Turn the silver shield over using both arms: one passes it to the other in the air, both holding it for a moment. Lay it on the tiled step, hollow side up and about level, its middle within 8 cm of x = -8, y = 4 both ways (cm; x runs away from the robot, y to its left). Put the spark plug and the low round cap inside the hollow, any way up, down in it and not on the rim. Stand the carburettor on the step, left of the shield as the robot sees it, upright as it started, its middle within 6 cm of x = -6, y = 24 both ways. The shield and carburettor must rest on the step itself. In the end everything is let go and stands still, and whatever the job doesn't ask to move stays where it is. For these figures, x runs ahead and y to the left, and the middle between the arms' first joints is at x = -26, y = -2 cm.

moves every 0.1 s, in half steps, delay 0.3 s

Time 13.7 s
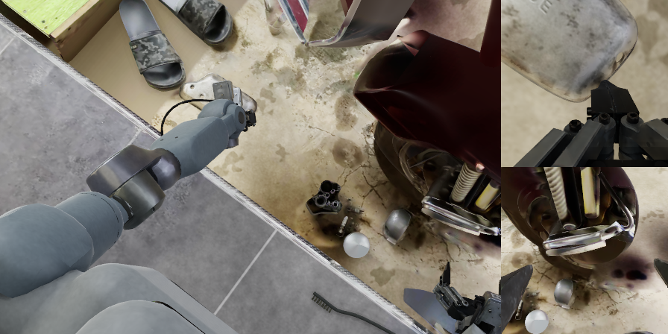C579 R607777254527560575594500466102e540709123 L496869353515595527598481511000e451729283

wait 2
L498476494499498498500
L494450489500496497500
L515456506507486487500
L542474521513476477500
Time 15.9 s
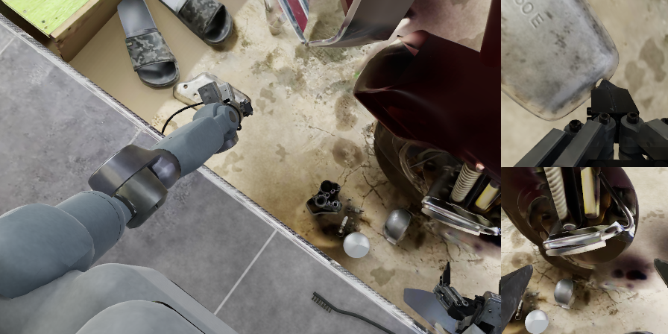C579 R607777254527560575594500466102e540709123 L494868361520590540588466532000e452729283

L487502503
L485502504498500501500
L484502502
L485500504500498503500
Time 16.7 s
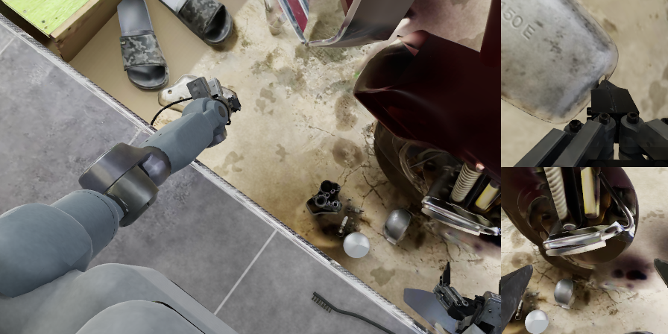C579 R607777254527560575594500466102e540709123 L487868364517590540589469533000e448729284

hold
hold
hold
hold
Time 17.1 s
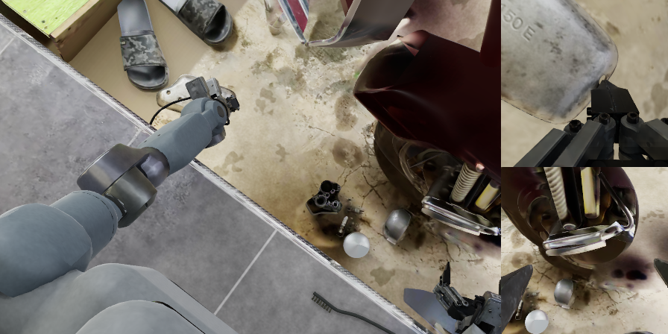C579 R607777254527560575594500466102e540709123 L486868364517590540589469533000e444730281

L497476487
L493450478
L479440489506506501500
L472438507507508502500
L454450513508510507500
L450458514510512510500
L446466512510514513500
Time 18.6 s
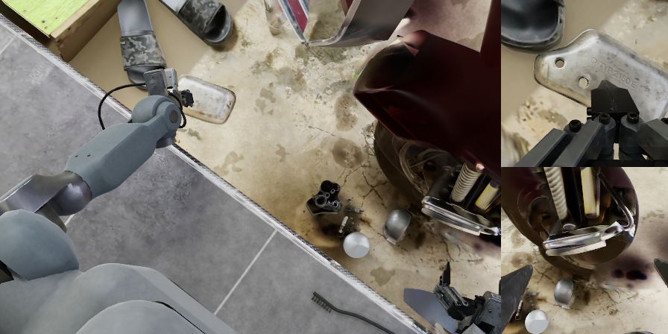C579 R607777254527560575594500466102e540709123 L452850366505588548598487513000e410730270

L466508519505508509500
L484504515504504505500
L496508514
L500512513503504500500
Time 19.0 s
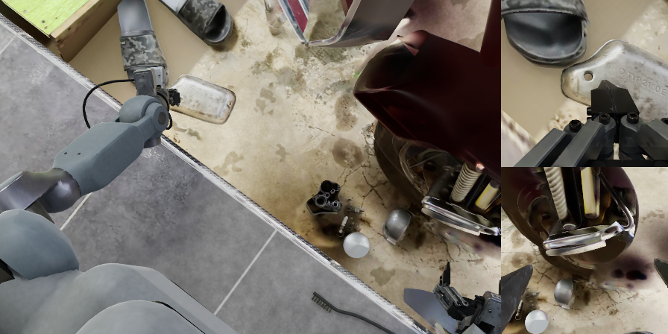C579 R607777254527560575594500466102e540709123 L445851368503587550599492507000e408728271

L501514512
L503512510
L506510511501502502500
L509512508
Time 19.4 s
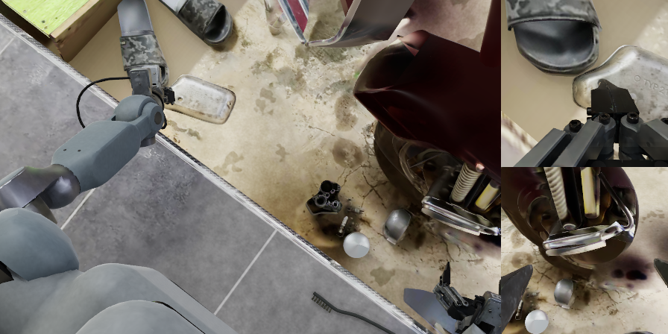C579 R607777254527560575594500466102e540709123 L443853370503586551600493505000e408728273

L511512507
L508508507500502500500
L509504505
L515500503
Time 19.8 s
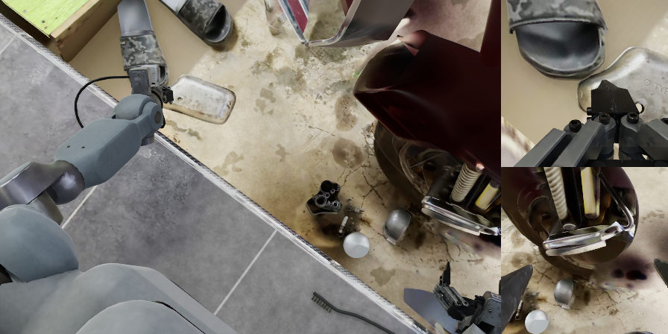C579 R607777254527560575594500466102e540709123 L442856372502586551600495505000e410728275

L515498503
L515498503
L515498503
L511500501
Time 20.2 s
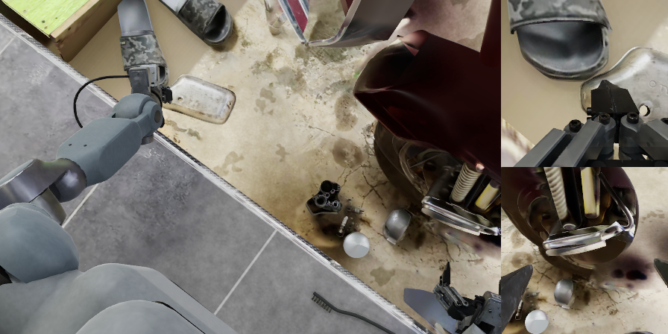C579 R607777254527560575594500466102e540709123 L441856372502586551600495505000e411728276

L506500501
hold
hold
L504522512500500503500
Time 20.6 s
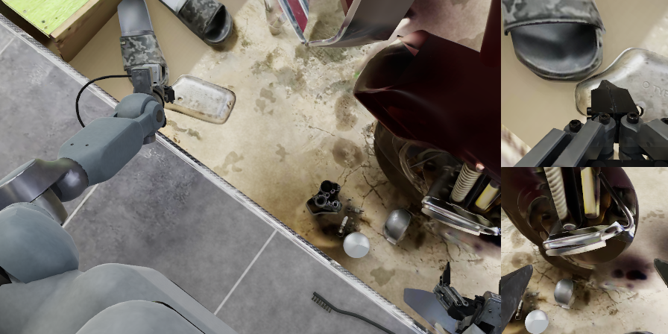C579 R607777254527560575594500466102e540709123 L443856372502586551600495504000e414729277

L505544526497500505500
L502550529
L492544529
L484530512
L483516501
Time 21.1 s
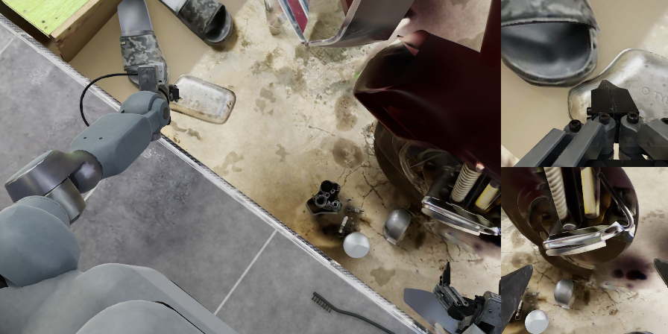C579 R607777254527560575594500466102e540709123 L446862377502586551600496503000e423728282

L486506496498500504500
L498504491
L506506488495506504500
L502510483492508506500
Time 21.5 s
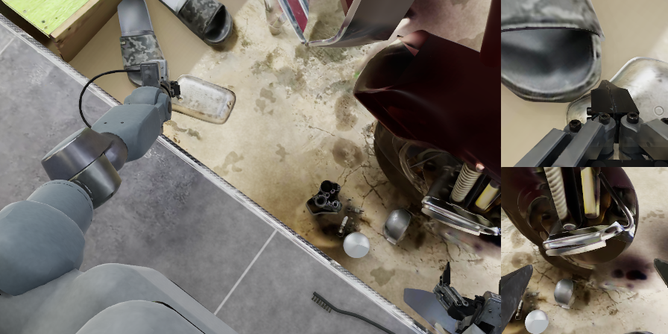C579 R607777254527560575594500466102e540709123 L443866378500587550600498504000e434727290

L505508481489508506500
L509508475487508506500
L511506469484512505500
L510506461482514506500
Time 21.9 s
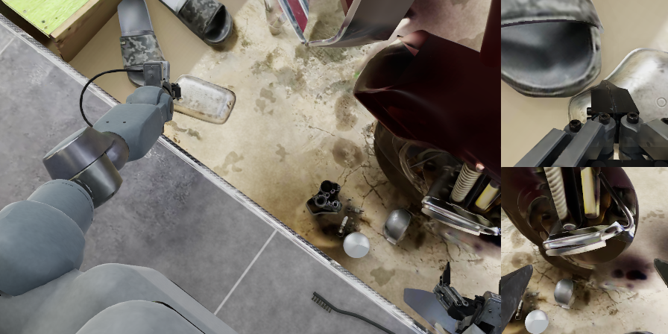C579 R607777254527560575594500466102e540709123 L444867377499589546600501500000e433727290

L513506452481518508500
L516504449481520508500
L519504447481524508500
L524502446481526508500
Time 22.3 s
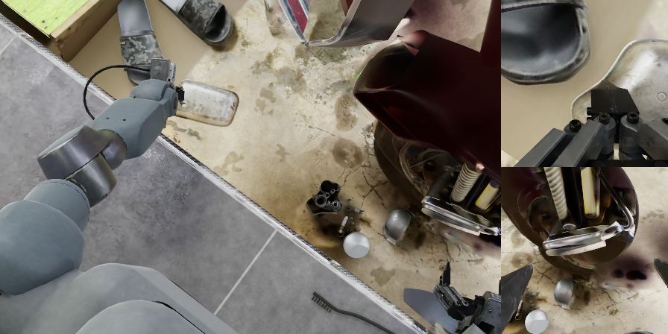C579 R607777254527560575594500466102e540709123 L447867371499593536599505490000e431726290

L528502442481528505500
L531502440482530504500
L530502444487530503500
L530502448490528503500
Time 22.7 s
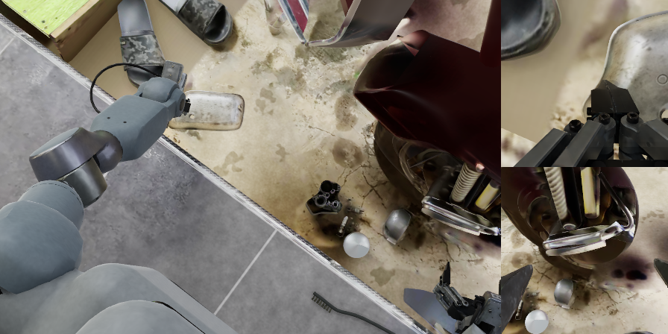C579 R607777254527560575594500466102e540709123 L452867361499597523596508471000e427727289

L527502453491524502500
L525500457493522501500
L512476473496514501500
L503454485498506501500
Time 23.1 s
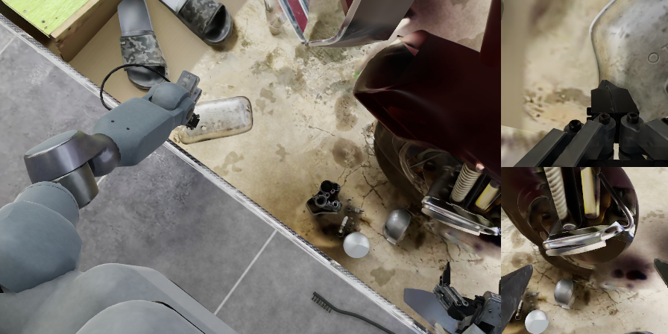C579 R607777254527560575594500466102e540709123 L459867350501599515587506451000e423726288

L504454499502516496500
L511466501504530492500e443468527
L508478501504536492540e454464536
L510482500503540495540
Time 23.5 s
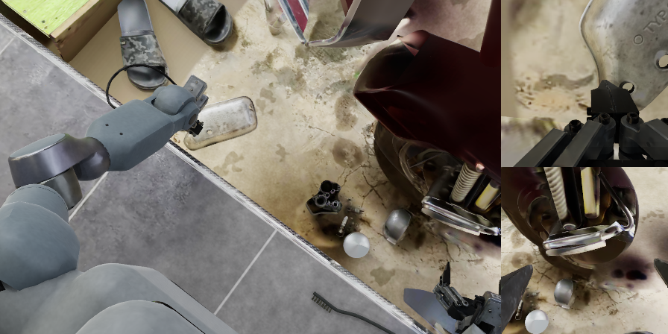C579 R607777254527560575594500466102e540709123 L461861348503599513583505444000e417724288

L520484502503536495540
L521486504505536493540
L519490505505536493540
L515492506503534495540e498476532
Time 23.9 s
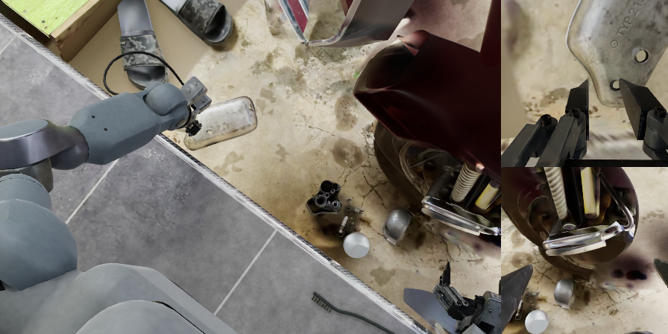C579 R607777254527560575594500466102e540709123 L464857348512598514566503425039e410719293

L516496508503532495535e505478532
L509498511502530496522
L503500508502522499510
L500504510503516498500
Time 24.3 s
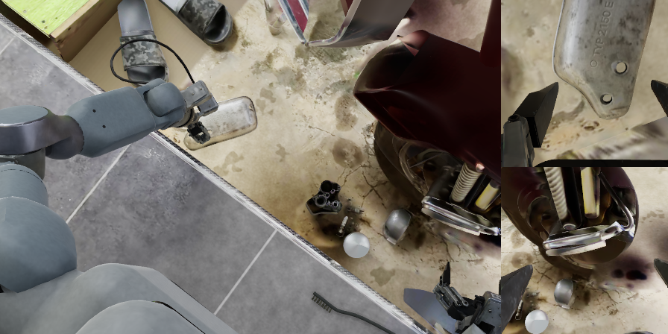C579 R607777254527560575594500466102e540709123 L470856349522597512542502409095e409715298

L504508505503516498500
L502510503502516499500
L510508503500514497500
L502504506502506499500
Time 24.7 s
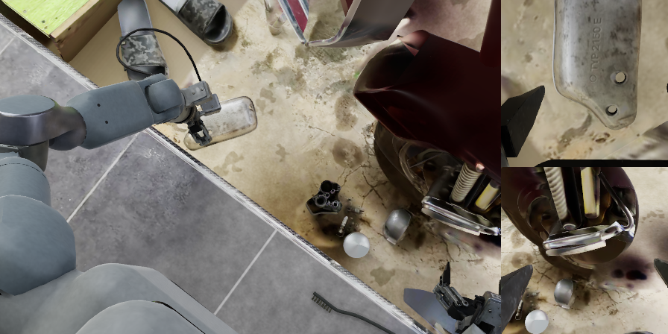C579 R607777254527560575594500466102e540709123 L471856350525596511531503405101e411714301

L495502504
hold
hold
hold
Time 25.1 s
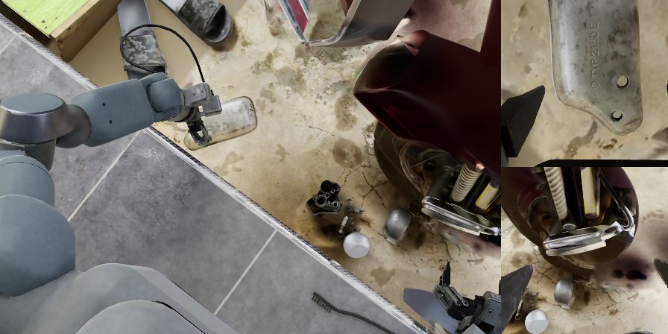C579 R607777254527560575594500466102e540709123 L472857350526596510525503403101e414715301

L498518501500498497500
L500534503501496494500
L496528501
L495522507500498497500
L502522509
L503524508500498497500
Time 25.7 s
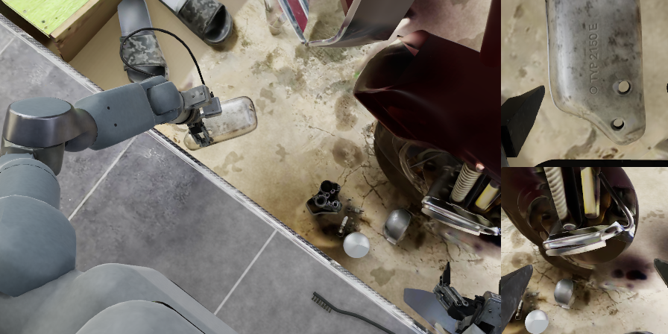C579 R607777254527560575594500466102e540709123 L473862350529595510526503404101e417717300

L501518507
L496516508
L501514507
L505512503
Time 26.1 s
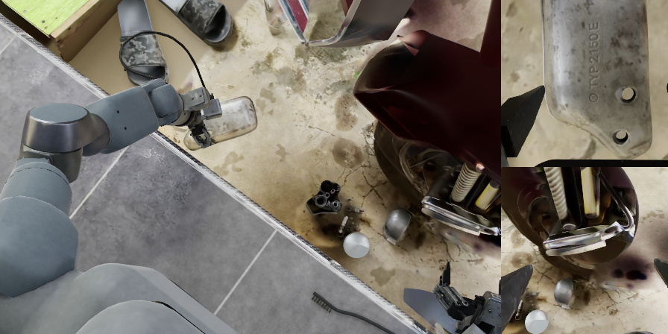C579 R607777254527560575594500466102e540709123 L474866351531594511527502404101e424720298

L501512504
L501512504
L501506504
L497502505
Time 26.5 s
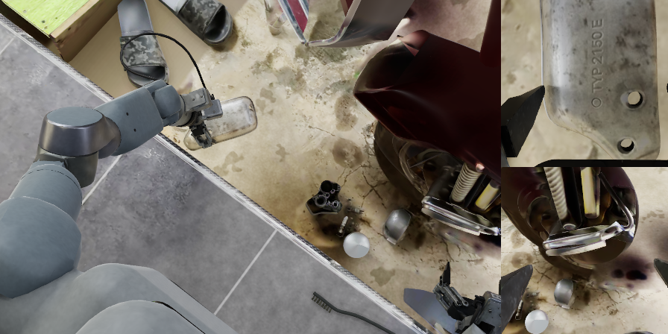C579 R607777254527560575594500466102e540709123 L474869351531594511527502404101e429722297

L498500504
hold
L504498502
hold
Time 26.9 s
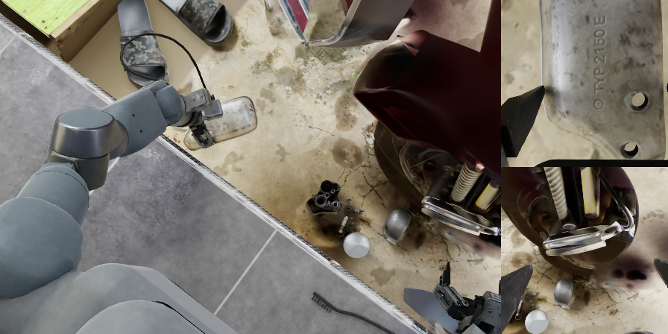C579 R607777254527560575594500466102e540709123 L474870352531594511528502404101e432722297

hold
L502500499500500500460
L500500500500500500460
L499500498500500500460
L500500500500500500460
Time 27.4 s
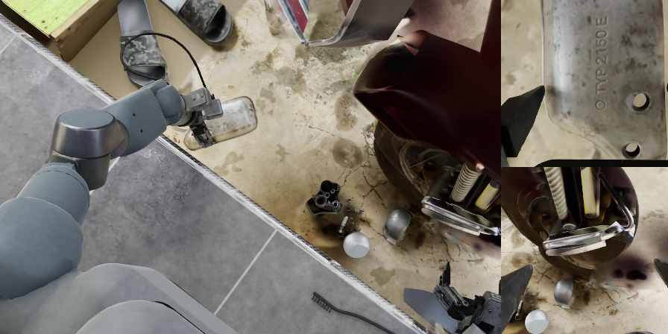C579 R607777254527560575594500466102e540709123 L474870352531594511528502404096e433722297

L497500500500500500460
L498476504
L502450509
L502432522500488497490
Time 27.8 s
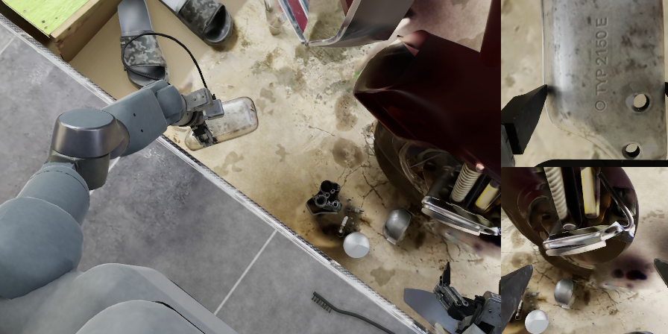C579 R607777254527560575594500466102e540709123 L475869352531594511527502404096e429721298

L506428521501478494490
L496444521502472493490
L488460520503468495490
L479472519502464496490
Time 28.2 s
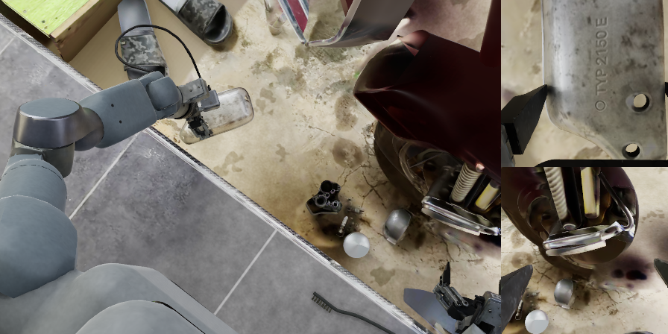C579 R607777254527560575594500466102e540709123 L472858356529595514536503407096e417717300

L477474523502464496490
L471476528502464496490
L468480528502462496490
L464484528503462498490
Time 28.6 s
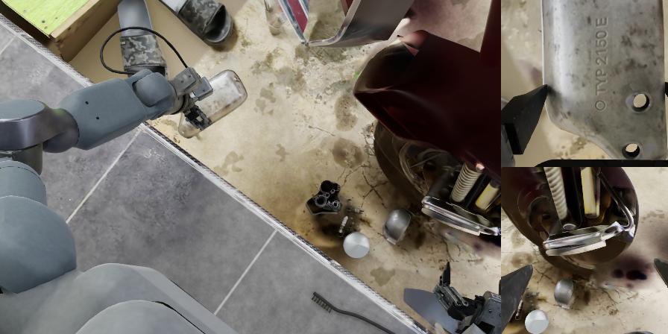C579 R607777254527560575594500466102e540709123 L467852360526594523558504419096e407715297

L464486528503464498490
L464488528503462498490
L464490528503462498490
L469494525502464496490
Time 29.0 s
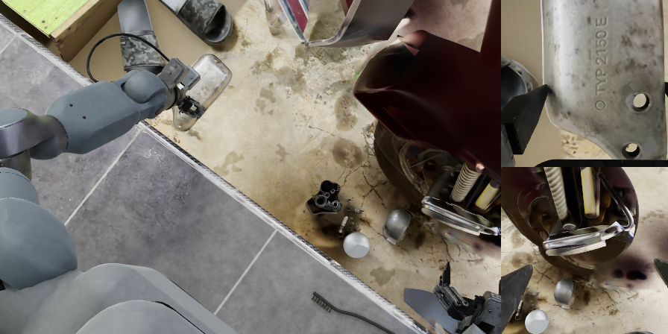C579 R607777254527560575594500466102e540709123 L458849367519593533580504440096e403716293

L469496525502464496490
L464498528503462498490
L461498528503462498490
L463500527502462496490
